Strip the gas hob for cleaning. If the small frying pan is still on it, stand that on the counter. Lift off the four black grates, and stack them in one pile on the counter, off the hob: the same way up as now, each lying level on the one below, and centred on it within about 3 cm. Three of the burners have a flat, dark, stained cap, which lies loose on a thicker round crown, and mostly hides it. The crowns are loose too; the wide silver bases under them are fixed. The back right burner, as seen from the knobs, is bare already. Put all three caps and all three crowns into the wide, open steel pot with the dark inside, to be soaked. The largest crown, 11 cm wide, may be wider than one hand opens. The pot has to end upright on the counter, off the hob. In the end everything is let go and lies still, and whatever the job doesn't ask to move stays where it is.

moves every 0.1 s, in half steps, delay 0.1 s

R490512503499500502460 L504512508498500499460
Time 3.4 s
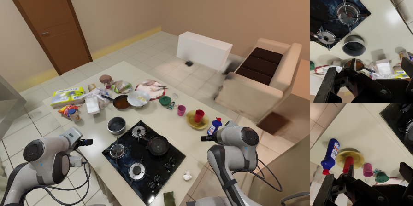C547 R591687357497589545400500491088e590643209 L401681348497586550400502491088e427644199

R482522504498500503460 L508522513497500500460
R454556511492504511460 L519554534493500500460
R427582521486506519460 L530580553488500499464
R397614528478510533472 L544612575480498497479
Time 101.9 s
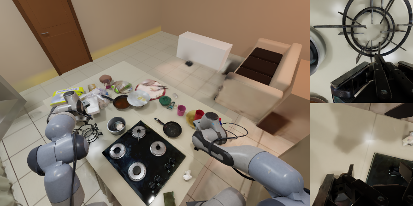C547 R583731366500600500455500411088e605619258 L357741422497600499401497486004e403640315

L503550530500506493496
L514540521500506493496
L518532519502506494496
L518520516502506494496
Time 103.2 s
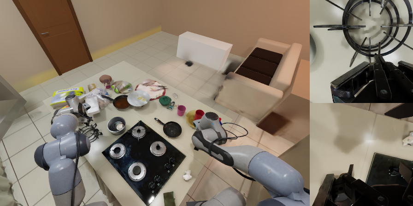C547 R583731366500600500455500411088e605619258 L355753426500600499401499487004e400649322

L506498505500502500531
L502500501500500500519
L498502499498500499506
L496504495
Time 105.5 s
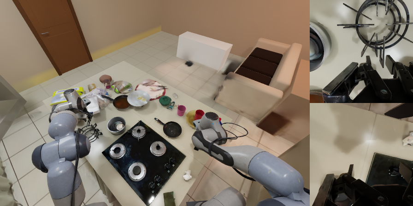C547 R583731366500600500455500411088e605619258 L361740427502600500401502488035e403643318

L644492348499480504537
L642500344500480507524
L637502343501478508512
L636508345501478508500
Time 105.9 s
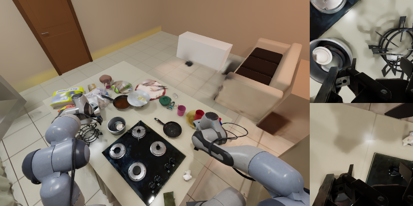C547 R583731366500600500455500411088e605619258 L385737409504600498402503479084e412629302

L635514349504476508500
L633520352504476508500
L631526355504476508500
L629530357505476506500
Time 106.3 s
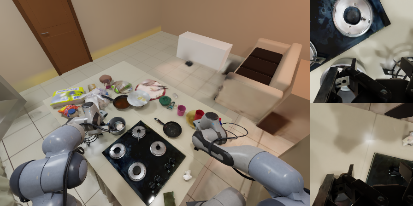C547 R583731366500600500455500411088e605619258 L407740391504600497405502467085e418621287

L627530360507476508500
L626530362507476508500
L625528363507476508500
L623528365507476508500
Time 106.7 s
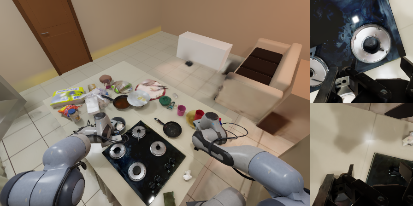C547 R583731366500600500455500411088e605619258 L428746373504600496410501456085e421617275

L622528367508476506500
L623528369508478506500
L621530371508478503500
L613528379508480503500
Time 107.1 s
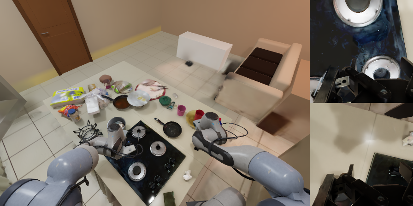C547 R583731366500600500455500411088e605619258 L450751356501600496415499447085e425616266

L601526388509482502500
L579520407509486502500
L560516423509488502500
L536508445509490502500
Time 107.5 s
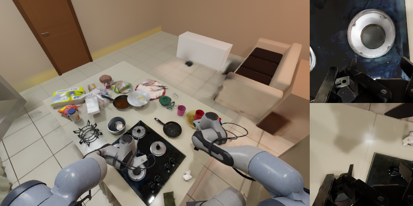C547 R583731366500600500455500411088e605619258 L468756341501600496419499442085e427616261

L519504462507492500500
L502500474507494500500
L492498484507494500500
L488498486509494502500
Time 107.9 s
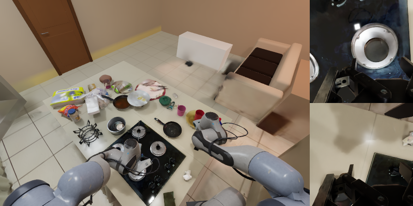C547 R583731366500600500455500411088e605619258 L473757336502600496420499440085e428616260

L487498488509496502500
L487498488509496502500
L487498488509496502500
L488496489506496502500
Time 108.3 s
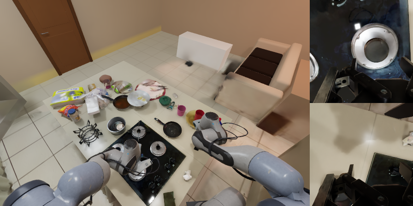C547 R583731366500600500455500411088e605619258 L473757336502600497420499440085e428616260

L489494492506498502500
L494494495
L497496500
hold
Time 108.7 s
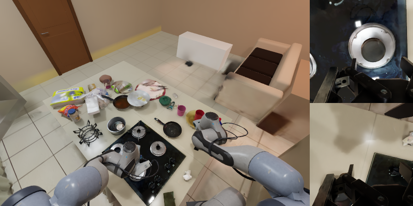C547 R583731366500600500455500411088e605619258 L471757334501600500421501438085e427616256

L503502502
L503504502
L503504502
L503504502
L503504502
L503504502
L503504502
L503504502
L505518504
L505532504
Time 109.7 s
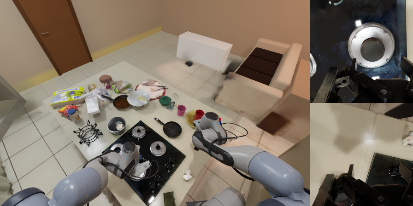C547 R583731366500600500455500411088e605619258 L471756334501600500421501439085e427616256

L508558503
L506580502
L502582501
L494574501
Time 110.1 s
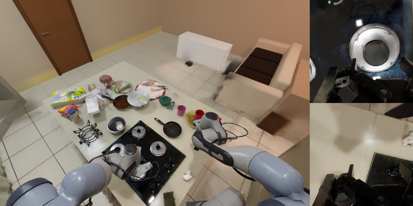C547 R583731366500600500455500411088e605619258 L473761335501600501421501439085e429616261

L490556503
L491538506
L492518507
L494506508
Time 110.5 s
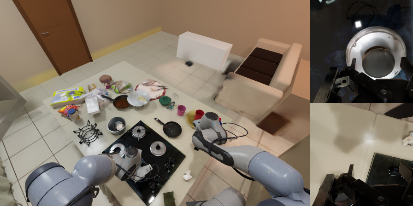C547 R583731366500600500455500411088e605619258 L473772334501600499421500439085e432618274

L493500510
L493498510
L491498508
L491498508
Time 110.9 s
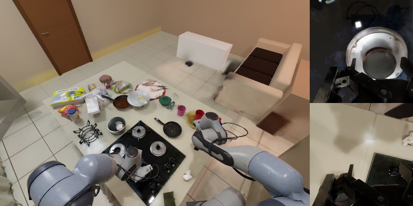C547 R583731366500600500455500411088e605619258 L473773334501600499421500439085e432618275

L492498507500498500463
L494498505500500500463
L498498503500500500464
L500498500500502500480
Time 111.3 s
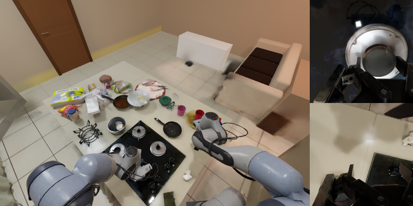C547 R583731366500600500455500411088e605619258 L472773335501600500421501438066e432618275

L501500498499502502486
L500498500500502500486
L498498499500500500486
L498500499
